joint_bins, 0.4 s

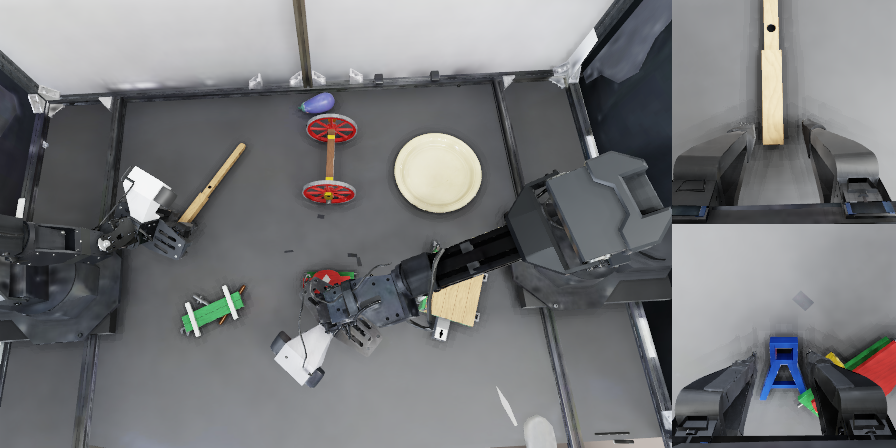R joints 12 27 8 0 56 -33, -91 -40 24, 0 0 -100, 70 71 0, 37. L joints 7 -10 74 -91 -25 50, 117 259 24, 47 -33 -82, -57 -82 0, 37. Camera -162 -30 810, 31 -1 -95, -6 -100 -1

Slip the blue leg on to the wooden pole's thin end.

128 132 129 128 123 128 154 131 140 128 156 128 100 157
